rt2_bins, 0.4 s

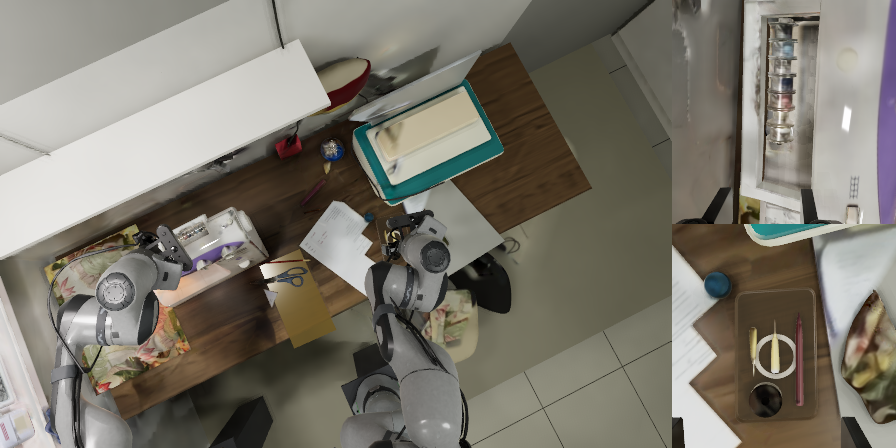R 419 -562 193, 16 -4 -99, -22 -97 0, 88. L 668 54 332, 31 1 -95, -95 -9 -31, 42. Camera 422 -338 1489, 10 -5 -99, -41 -91 0

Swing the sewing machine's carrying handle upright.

0 128 128 128 128 128 128 1 137 127 123 128 128 129 133
